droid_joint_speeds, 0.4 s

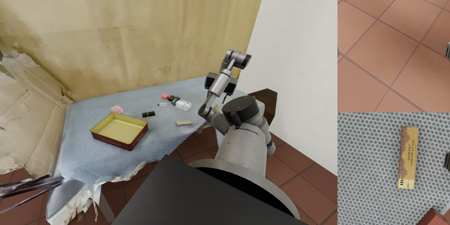R joints 145 -41 -28 -84 -34 121 -13, 268 -874 74, 12 -30 -95, -99 -9 -9, 92. L joints -79 -88 103 -100 17 44 -21, 589 396 -228, 73 2 -69, 2 -100 -1, 92. Torso joints 400. Base. Head -59 35. Camera 109 -47 536, 42 -70 -58, -86 -52 0

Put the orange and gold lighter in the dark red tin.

[-0.05, -0.06, 0.16, -0.18, -0.12, -0.05, -0.12, 0.00, 0.00, 0.00, 0.00, 0.00, 0.00, 0.00, 0.00, 0.00, 0.000, 0.000, 0.000, -0.006, 0.00, 0.00]
